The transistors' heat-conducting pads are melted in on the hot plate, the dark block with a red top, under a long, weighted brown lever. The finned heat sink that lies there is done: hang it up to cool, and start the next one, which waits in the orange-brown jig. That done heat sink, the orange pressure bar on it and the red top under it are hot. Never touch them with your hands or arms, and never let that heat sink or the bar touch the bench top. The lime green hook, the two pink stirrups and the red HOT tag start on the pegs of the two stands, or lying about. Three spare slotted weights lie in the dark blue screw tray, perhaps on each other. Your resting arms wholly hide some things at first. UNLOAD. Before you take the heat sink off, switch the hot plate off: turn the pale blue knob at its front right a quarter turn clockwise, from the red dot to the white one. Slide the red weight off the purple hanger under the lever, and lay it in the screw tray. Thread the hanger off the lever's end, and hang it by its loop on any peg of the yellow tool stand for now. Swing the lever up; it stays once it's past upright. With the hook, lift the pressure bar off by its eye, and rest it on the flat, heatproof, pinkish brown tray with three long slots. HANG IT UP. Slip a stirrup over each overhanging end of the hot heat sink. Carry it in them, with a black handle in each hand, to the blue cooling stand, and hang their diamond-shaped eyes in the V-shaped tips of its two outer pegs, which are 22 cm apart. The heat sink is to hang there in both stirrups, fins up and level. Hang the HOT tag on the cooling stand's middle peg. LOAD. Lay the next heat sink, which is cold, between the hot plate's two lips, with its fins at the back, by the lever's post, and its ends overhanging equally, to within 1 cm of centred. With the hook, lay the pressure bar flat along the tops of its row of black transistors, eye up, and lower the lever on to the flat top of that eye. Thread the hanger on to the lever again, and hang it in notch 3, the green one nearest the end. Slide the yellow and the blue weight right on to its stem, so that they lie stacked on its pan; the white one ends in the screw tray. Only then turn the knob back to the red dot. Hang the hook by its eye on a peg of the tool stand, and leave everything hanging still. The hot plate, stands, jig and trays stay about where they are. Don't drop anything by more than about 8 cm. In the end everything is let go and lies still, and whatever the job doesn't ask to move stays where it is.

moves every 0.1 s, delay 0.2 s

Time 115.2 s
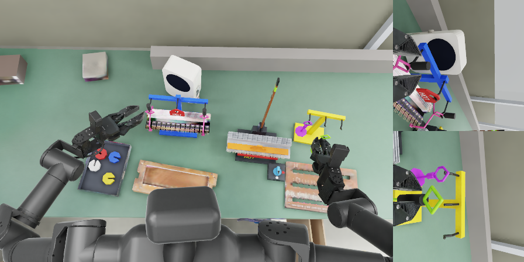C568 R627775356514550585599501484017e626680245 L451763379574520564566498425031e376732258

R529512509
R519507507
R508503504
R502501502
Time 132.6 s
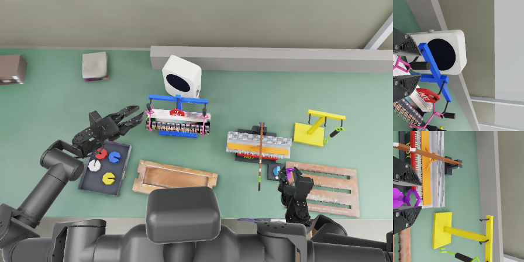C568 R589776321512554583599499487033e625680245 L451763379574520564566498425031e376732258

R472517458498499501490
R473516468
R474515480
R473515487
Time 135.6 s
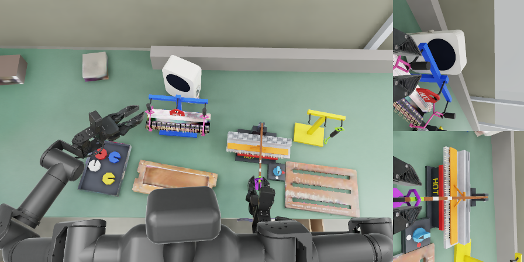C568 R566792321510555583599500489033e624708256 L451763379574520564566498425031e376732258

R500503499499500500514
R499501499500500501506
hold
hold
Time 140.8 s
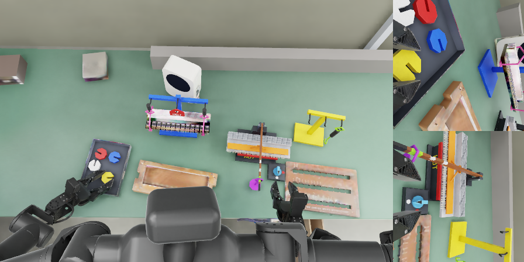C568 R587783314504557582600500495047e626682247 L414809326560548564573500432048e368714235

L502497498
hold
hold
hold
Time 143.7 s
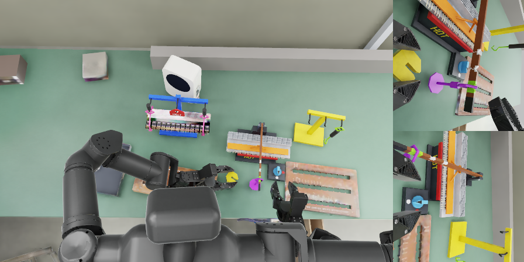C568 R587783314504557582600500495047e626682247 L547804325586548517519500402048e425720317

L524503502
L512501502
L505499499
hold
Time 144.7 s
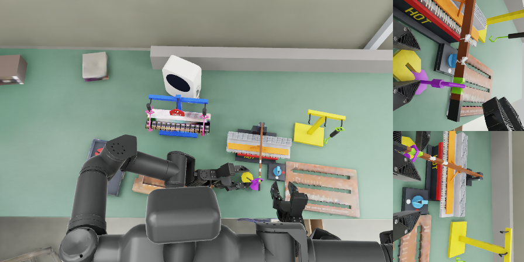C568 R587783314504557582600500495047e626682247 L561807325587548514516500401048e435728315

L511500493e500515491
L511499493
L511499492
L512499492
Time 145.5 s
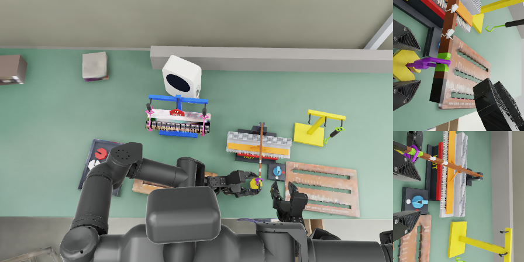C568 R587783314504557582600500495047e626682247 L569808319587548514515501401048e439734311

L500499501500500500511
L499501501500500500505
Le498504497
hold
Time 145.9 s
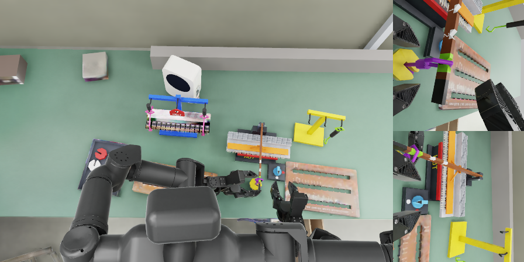C568 R587783314504557582600500495047e626682247 L569808319587547514515500401059e439736309

hold
hold
hold
L491495498
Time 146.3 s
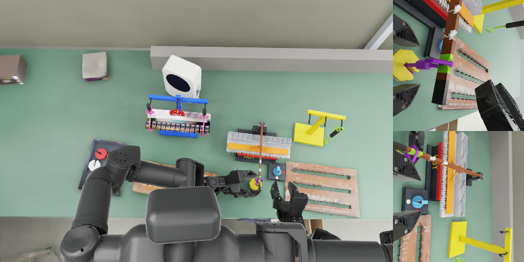C568 R587783315504557582600500495047e626682247 L569808320587547514515500401060e437736309

L482491497
L474487498
L469486497
L461490500500499501500e459493497
L455494503500498501500e456494493
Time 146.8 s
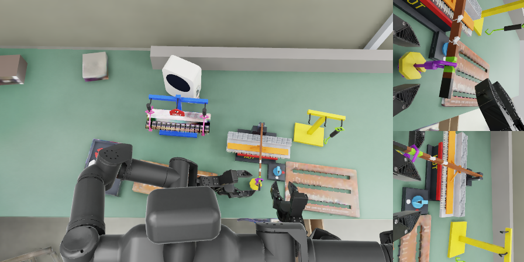C568 R587783315504557582600500495047e626682247 L561804319587547514516500401060e429734310

L446496506500497500500
L440495506500497499500
L435496507500496500500
L435495506500497500500
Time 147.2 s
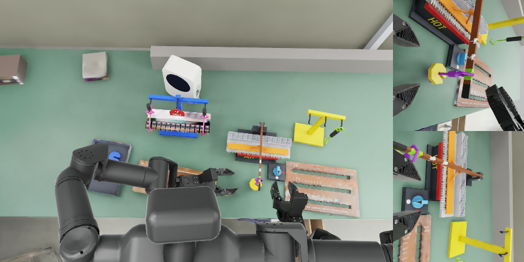C568 R587783315504557582600500495047e626682247 L541802320586548517519500402060e411730307

L436494507500497500500
L436495508500496500500
L436495508500497500500
L436496508500497501500
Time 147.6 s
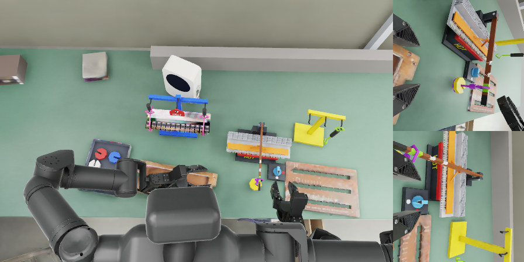C568 R587783315504557582600500495047e626682247 L514800323585548521524500403060e390721297

L436496509501496501500
L436496509501496500500
L435498509500496500500
L434500511500495501500
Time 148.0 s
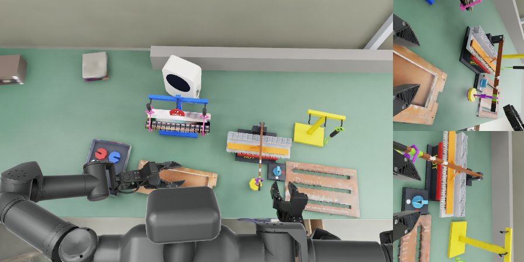C568 R587783315504557582600500495047e626682247 L488798326584548524528500404060e376713284

L434500511500495501500
L434501511501496501500
L434503513501496501500e493490483
L434505512500496501500
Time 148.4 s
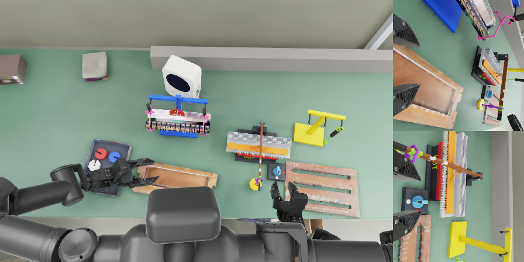C568 R587783315504557582600500495047e626682247 L462798330583548529533500406060e368707271

L434507513500496501500
L433509513500495501500
L435513511500495501500
L436515511500496502500
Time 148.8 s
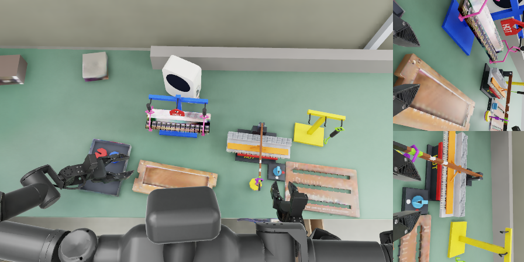C568 R587783315504557582600500495047e626682247 L432799336581547534539500408060e367705266

L447515509499497502500
L455515508
L470512504500499501500
L480509502
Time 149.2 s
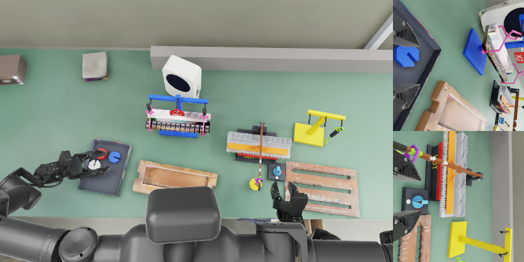C568 R587783315504557582600500495047e626682247 L412803341579548538544500410060e368709268

L492505500
L498502500
hold
hold
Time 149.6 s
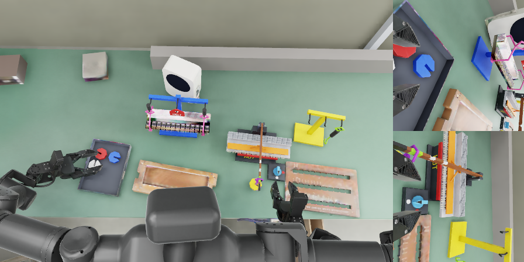C568 R587783315504557582600500495047e626682247 L404806342578549539545500411060e370713271

hold
L511506505
L521513510500499500500
L527516512
L526516510
L523514509
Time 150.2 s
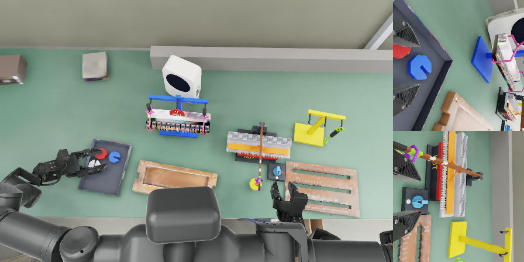C568 R587783315504557582600500495047e626682247 L409809345577549540546501411060e372715274

L519513508
L510508504499500500460
L503503501499500500460
L499501500500499500460
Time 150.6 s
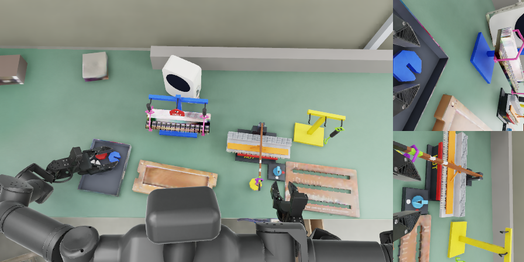C568 R587783315504557582600500495047e626682247 L418814349578548540545501411056e375718278

L499501499500500500460
L499501499500500500460
L499501499500500500460
L500492500
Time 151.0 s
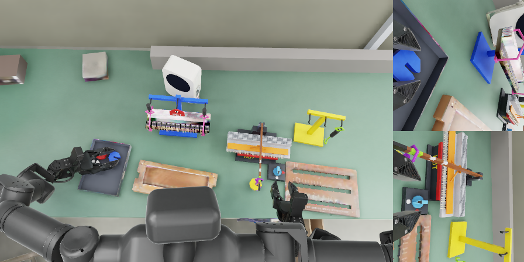C568 R587783315504557582600500495047e626682247 L418814349578548540545500411048e375718278

L500484500
L500476502
L501475503
L501484503
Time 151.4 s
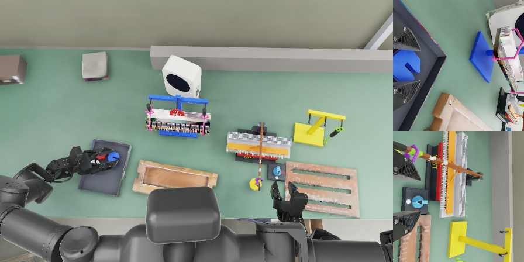C568 R587783315504557582600500495047e626682247 L418810348578549540546500411048e373715276

L501492503
L501497501
L500498501
hold
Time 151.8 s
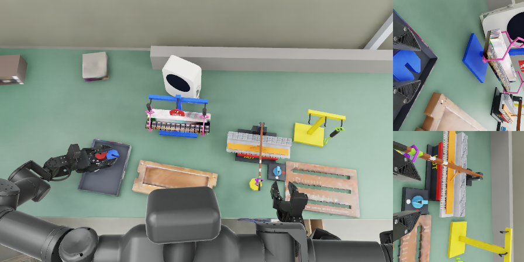C568 R587783315504557582600500495047e626682247 L418806348578549540546500411048e370711274

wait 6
L506493497500501500490
L512486494500503500490
L523482493500504500490
L532481492500504500490
L547480489500505499490
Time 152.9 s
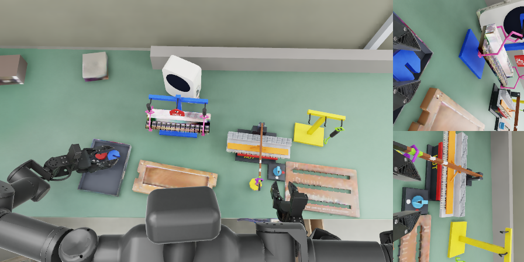C568 R587783315504557582600500495047e626682247 L421803347579549538543500410048e369708272

L557482487501505499490
L565485487501505499490
L566488487500505499490
L568492486500505499490
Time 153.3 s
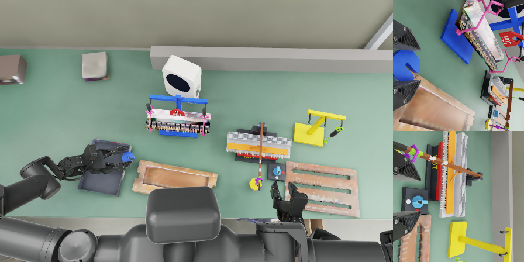C568 R587783315504557582600500495047e626682247 L440797342581549533538501407048e368704270

L569494487500505499490
L569496486500505499490
L569496487500505499490
L569499486500505499490e524508541
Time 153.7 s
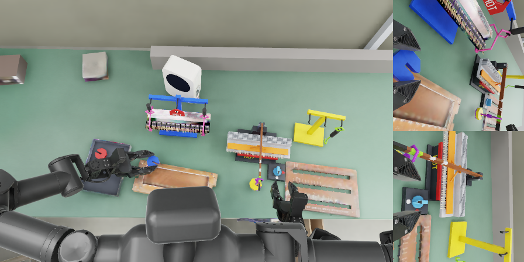C568 R587783315504557582600500495047e626682247 L467794338582549529533501406048e370705277

L569501486500505499490e530510543
L568504486499505500490
L568504487499504500490
L569504487500504499490
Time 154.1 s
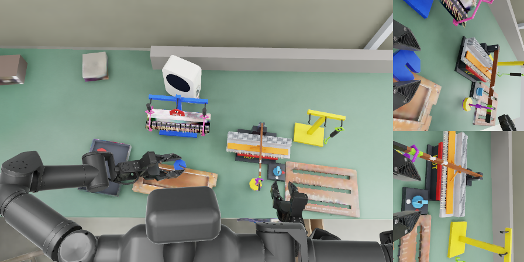C568 R587783315504557582600500495047e626682247 L494795334584548525528501404048e381709293

L568506488500504499490
L566509490500504500490
L567509491500504500490
L567510492500504499490
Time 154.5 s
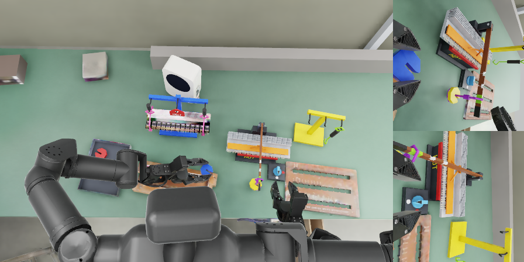C568 R587783315504557582600500495047e626682247 L521797330585548521523500403048e398717306

L566510492500503499490
L556511493500502500490
L549509494500502500490
L534507497
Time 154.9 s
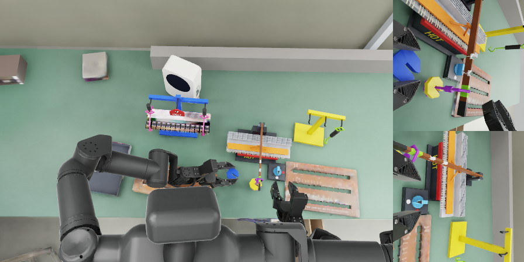C568 R587783315504557582600500495047e626682247 L547801327586548516519500402048e419725313

L523504497500501500490
L510503499
L504501499e501507496
Le498506496
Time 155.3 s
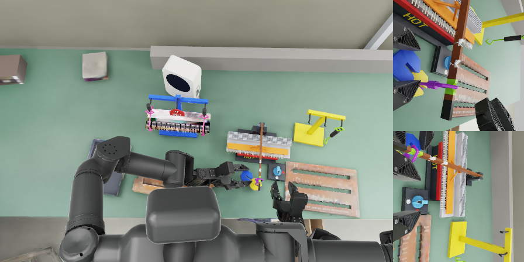C568 R587783315504557582600500495047e626682247 L560804326586548515517500401048e431729313

hold
hold
hold
hold
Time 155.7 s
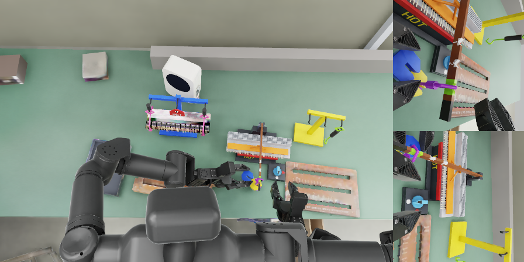C568 R587783315504557582600500495047e626682247 L560804326586548515517500401048e431730313

hold
L506499495
L511499492
L513499490
L511500492
L510501494e505511493
L511500493e504512492
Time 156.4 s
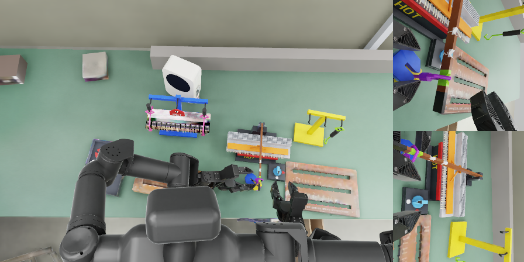C568 R587783315504557582600500495047e626682247 L564804323587548515517500401048e433732312

L511499493
L511499493
L507502496
L503506498
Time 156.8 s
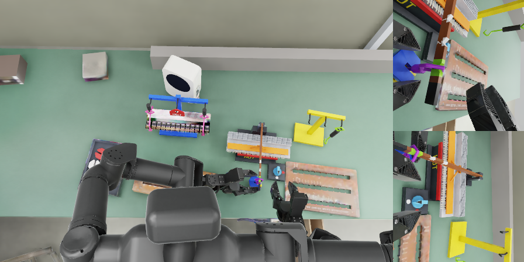C568 R587783315504557582600500495047e626682247 L568804320587548515517500401048e436735310

L501505500500500500514e498510492
L501502499500500500513e497510492
L500500501499499500511
L499501500500500500505
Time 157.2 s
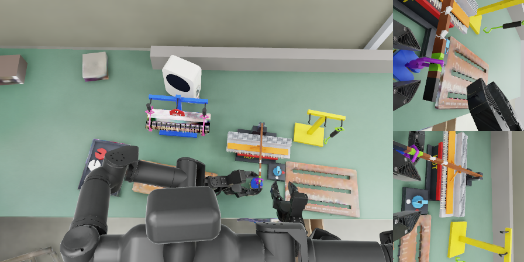C568 R587783315504557582600500495047e626682247 L570805319587548515516501401052e437737308

L499502500
L499502500
L499502500
L499502500
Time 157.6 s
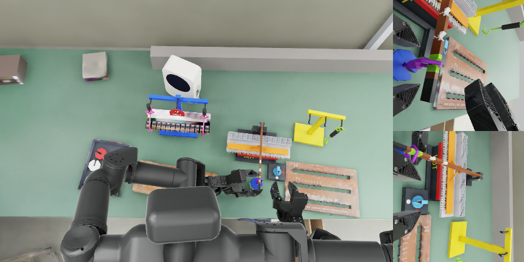C568 R587783315504557582600500495047e626682247 L570804320587547515517500401060e436738308

hold
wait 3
R501508506496500501500 L489494498
R502515511492501501500 L478488496
R502518520490502501489 L473485497
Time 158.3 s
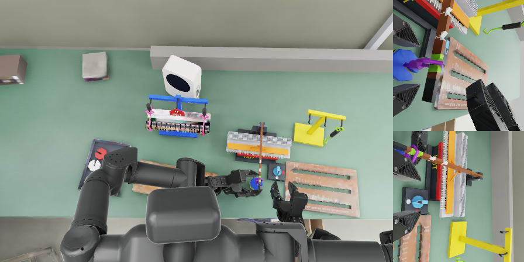C568 R587784315504558581600500495047e626682247 L569804319587547515517500401060e435737308

R501522524488502501489 L474484496
R501521527488502502484 L485490497
R499521528488502502489 L496496499
R500515525491501501493 L501499499e498504496
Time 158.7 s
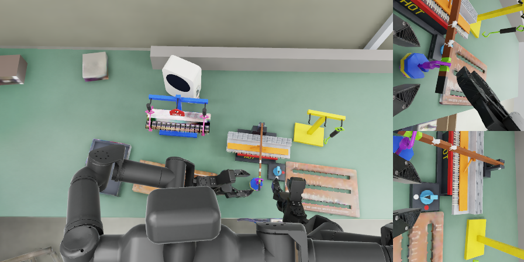C568 R590795320507573569600499491038e626682249 L559799318587547515517500401060e426735309

R499509521495500501500 Le498505496
R500504511 L501498499
R498500505 L501498499
R498500501
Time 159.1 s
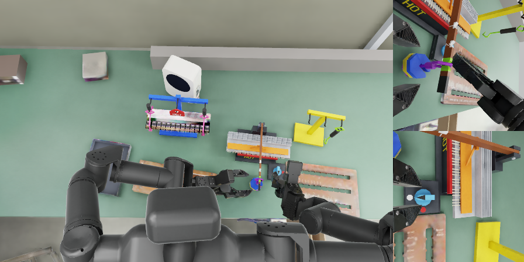C568 R590801327507581559599499489030e626685251 L559799318587548515517501401060e424735308

R498500501
R498500501
R498500501
hold
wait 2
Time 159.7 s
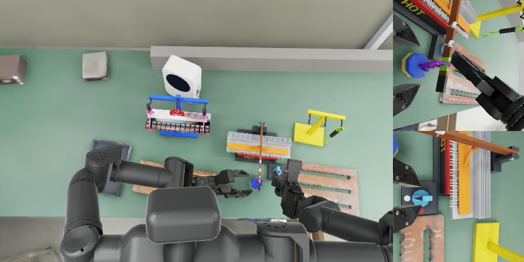C568 R590801328507581559599500489030e626687252 L559799318587548515517501401060e424735308

hold
R501511508
R501521515
R501523517
R501520515
R501511509500500500494
R501503503500500500494
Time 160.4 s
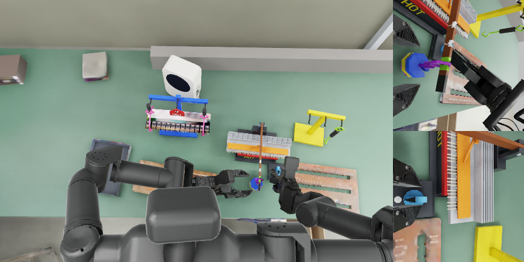C568 R590809333506581559599500489030e626693254 L559799318587548515517501401060e424735308

R501499501500500500487
R501500500500500500487
R501500500500500500488
R501500500500500500490
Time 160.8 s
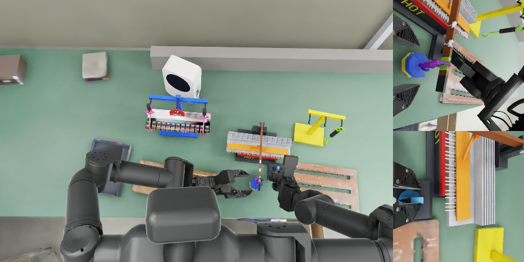C568 R590810335506581559599500490020e626696255 L559799318587548515517501401060e424735308

R501500500500500500492
R500500499500500500494
R500500499500500500495
R500500500500500500495
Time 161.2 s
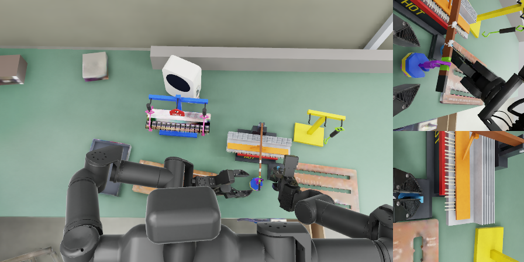C568 R590811335506581559599500489010e626695255 L559799318587548515517501401060e424735308

R500499500499495500504
R500500500499490500500
R500500500498483500500
R500500499496476499500
R500500499496473499500
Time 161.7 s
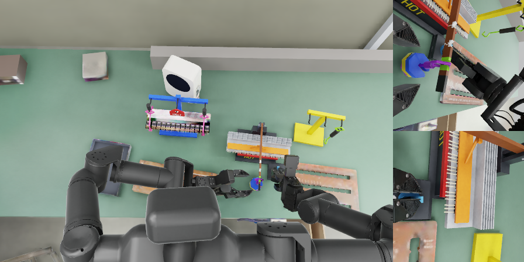C568 R590811335500581558600500501010e626694255 L559799318587548515517501401060e424735308

R500499500496473499500
R500500500496473498500
R500500500497473498500
R500500500497473498500
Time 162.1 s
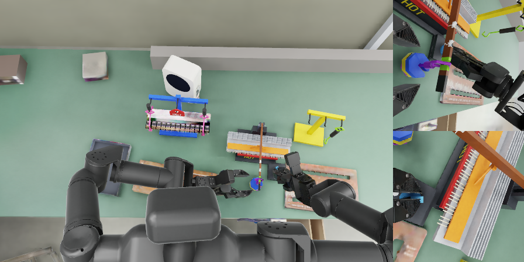C568 R590811335479585549592500540010e626689254 L559799318587548515517501401060e424735308

R500500500497472498500
R500500500497472497500
R500500500497472497500
R500500500498471497500
